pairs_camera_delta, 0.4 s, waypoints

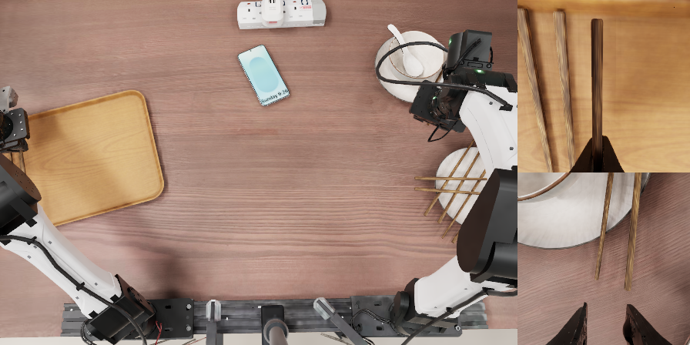R 341 -120 875, 10 0 100, 90 42 -9, 20. L -495 -55 916, 2 33 94, 96 -28 8, 3. Camera 889, -1 -30 -95

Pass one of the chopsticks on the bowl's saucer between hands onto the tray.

R: position x=+23 y=-3 z=+20 rotation rx=+0.0 ry=+3.5 rz=+2.3 grip=-1 | L: position x=+0 y=+5 z=+16 rotation rx=+0.3 ry=+1.1 rz=+0.8 grip=-3
